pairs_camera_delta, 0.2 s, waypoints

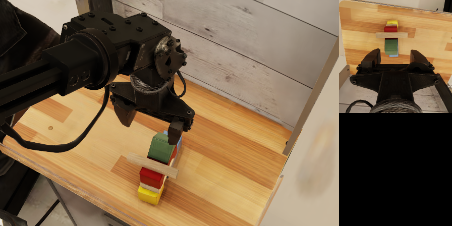R -21 12 564, 0 49 87, -92 -34 19, 51. Camera 645, 0 -51 -86

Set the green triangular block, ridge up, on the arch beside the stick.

done
